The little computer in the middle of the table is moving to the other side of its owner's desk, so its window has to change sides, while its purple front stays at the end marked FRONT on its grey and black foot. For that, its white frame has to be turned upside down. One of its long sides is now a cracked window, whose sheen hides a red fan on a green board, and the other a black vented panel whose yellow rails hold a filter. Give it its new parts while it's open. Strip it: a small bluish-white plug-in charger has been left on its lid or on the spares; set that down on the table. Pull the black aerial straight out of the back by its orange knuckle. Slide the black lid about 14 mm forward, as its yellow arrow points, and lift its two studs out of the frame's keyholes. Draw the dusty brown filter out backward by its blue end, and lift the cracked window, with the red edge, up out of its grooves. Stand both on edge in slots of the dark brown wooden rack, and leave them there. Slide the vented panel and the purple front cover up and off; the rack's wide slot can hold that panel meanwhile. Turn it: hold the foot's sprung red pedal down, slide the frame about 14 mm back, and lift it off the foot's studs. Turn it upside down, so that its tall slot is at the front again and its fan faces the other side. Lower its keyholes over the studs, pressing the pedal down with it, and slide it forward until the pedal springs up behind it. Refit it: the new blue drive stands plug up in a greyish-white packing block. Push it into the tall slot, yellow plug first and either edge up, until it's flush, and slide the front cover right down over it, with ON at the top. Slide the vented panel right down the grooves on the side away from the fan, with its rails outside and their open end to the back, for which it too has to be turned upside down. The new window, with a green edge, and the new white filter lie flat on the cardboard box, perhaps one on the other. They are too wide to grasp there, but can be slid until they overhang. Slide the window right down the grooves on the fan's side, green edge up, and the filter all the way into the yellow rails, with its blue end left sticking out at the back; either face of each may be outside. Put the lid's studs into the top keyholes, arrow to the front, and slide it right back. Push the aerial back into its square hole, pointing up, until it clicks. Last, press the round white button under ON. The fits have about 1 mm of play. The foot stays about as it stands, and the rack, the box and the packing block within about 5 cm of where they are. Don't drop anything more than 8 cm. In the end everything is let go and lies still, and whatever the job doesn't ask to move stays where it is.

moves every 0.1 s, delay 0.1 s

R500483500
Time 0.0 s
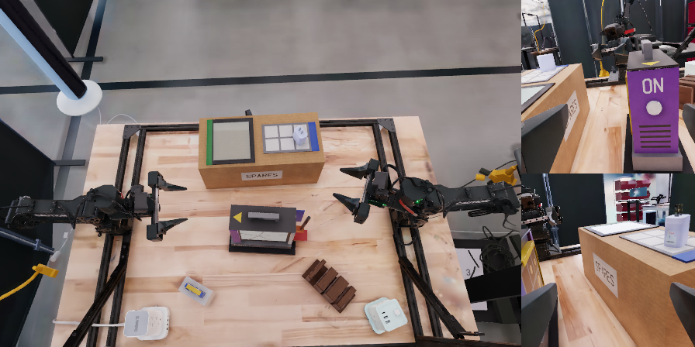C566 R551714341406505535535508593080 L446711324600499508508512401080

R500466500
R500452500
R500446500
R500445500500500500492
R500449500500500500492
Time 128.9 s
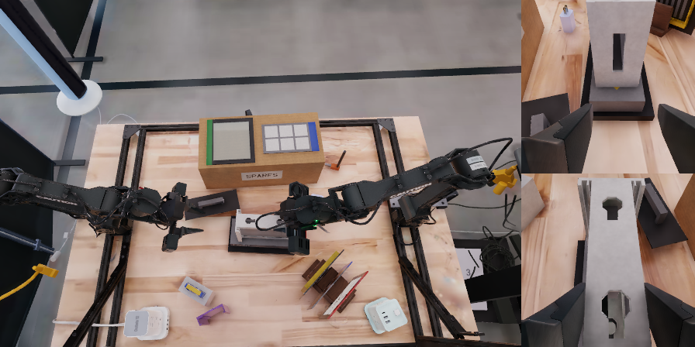C566 R507721313428570504506500600038 L456726315586551495495500400045

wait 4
R498500500
R496500500
R495501501
R496500501
R496500501
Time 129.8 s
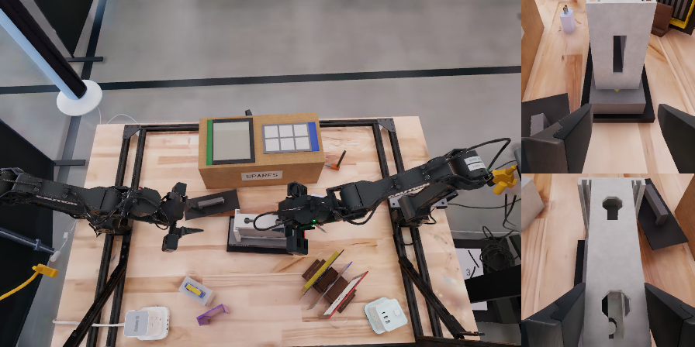C566 R506721313428570504506500600038 L456726315586551495495500400045

R495500500
R495500500
R496499500
hold
hold
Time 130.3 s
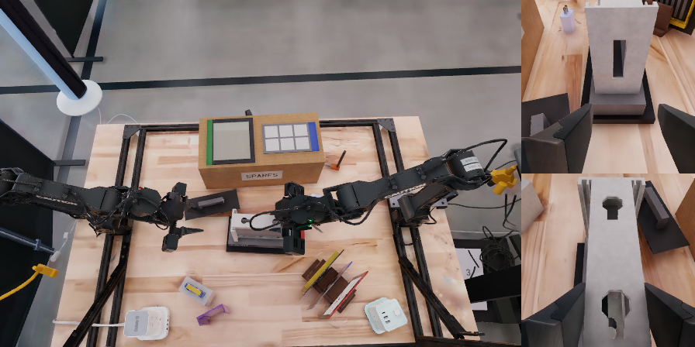C566 R504721313428570504506500600038 L456726315586551495495500400045

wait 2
R498501501
R496501501
R495502501
R497501500
hold
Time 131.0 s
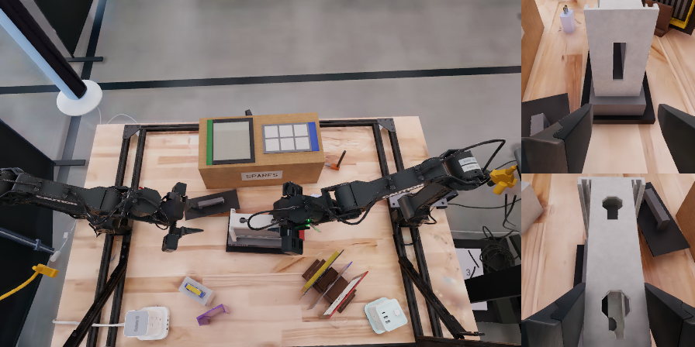C566 R503721313428570504506500600038 L456726315586551495495500400045

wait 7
R502501500
R503501500
R505501499
R505501500
R505501500
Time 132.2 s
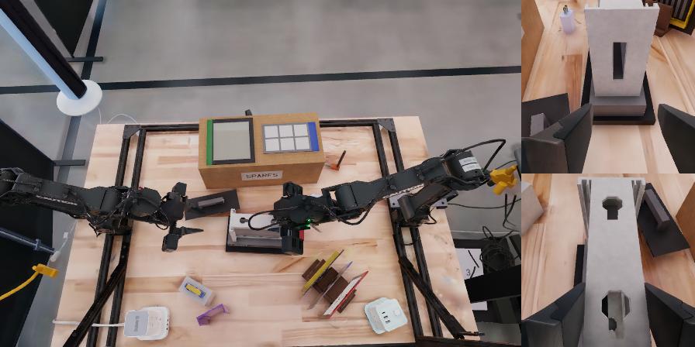C566 R503721313428569504506500600038 L456726315586551495495500400045

R505500500
R506500499
R506501500
R504500500
R502500500
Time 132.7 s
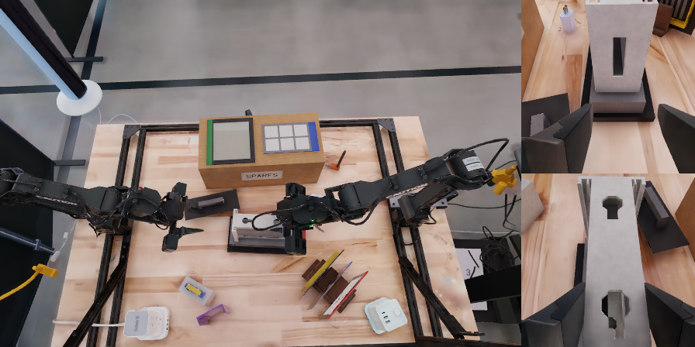C566 R505721313428569504506500600038 L456726315586551495495500400045

hold
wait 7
R500500500 L497501495500503500495
R500499500 L496502491500505499495
R500499500500500500524 L494503487500507499500
R500499500500500500525 L494503486499508499500
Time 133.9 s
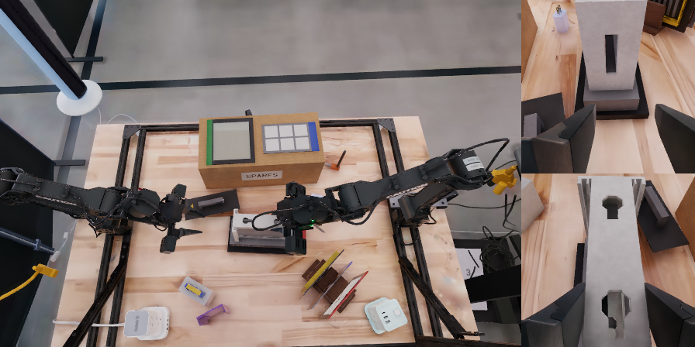C566 R505721313428569504506500600038 L455727313586550492491500400041

R500499500500500500522 L494503485500508499500
R500500500500500500505 L494503486500507500500
L494503485500507499500
L496503489500506499500
L496503489500506500500
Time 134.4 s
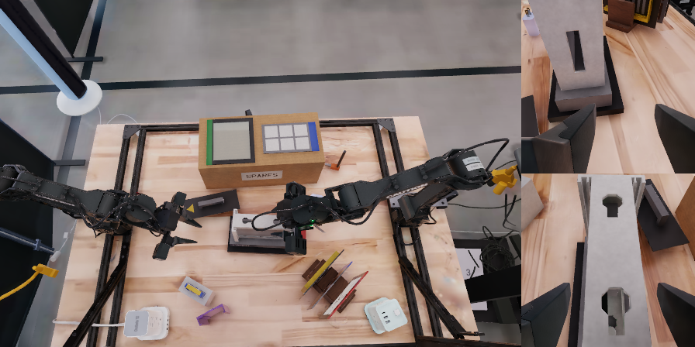C566 R505721313428570504506500600061 L452728306585549481478499402041

L495502488500507499500
L494503486500508499500
L493504486500508499500
L494503486500507500500
L495502489499505500500
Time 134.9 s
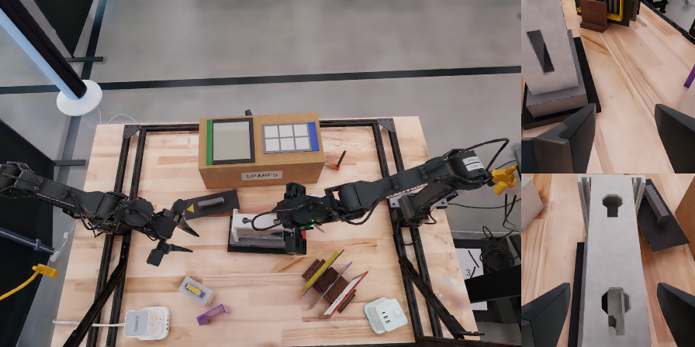C566 R505721313428570504506500600061 L450729300583548470467499406041

R503495500 L496502489499506499500
R507490500 L495503488500507499500
R509487499 L494503486500508499500
R508487499 L494503485500508499500
R508487499 L494504485500508499500
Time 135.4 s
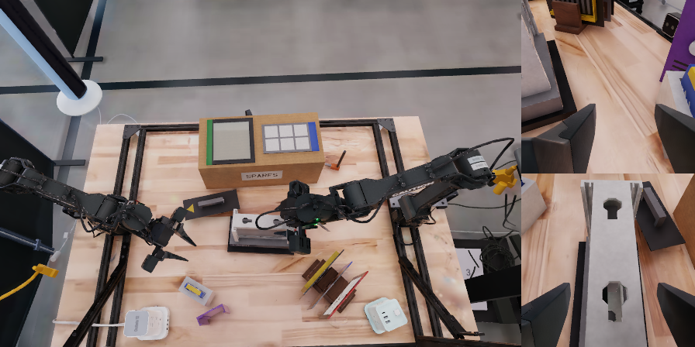C566 R508717312429570504505500600061 L448731293579547460455499411041

R506490500 L495503489500506500500
R506491500500500501518 L495502490500505500500
R507491500500500502518 L495502489500506499500
R511494500500501504511 L494503487500507499500
R514499499501501505500 L494503486500507499500
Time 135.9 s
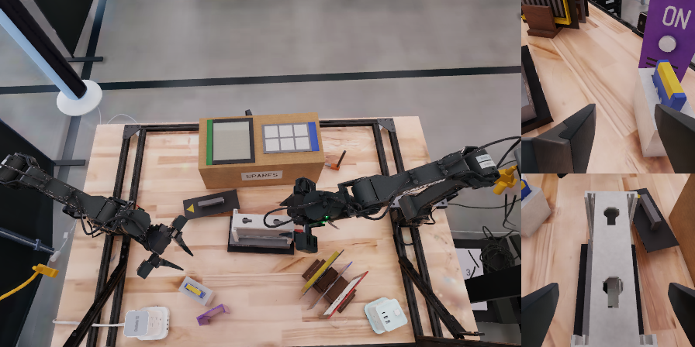C566 R511712312427568504505500600078 L446732288575546452447499415041

R515501499501500506500 L494503485500508499500
R514500499501500507500 L494503486499508499500
R513500499500500507500 L494503487499507499500
R511501499500500505500 L495503489500506500500
R510501500501500504500 L497502493500504500500
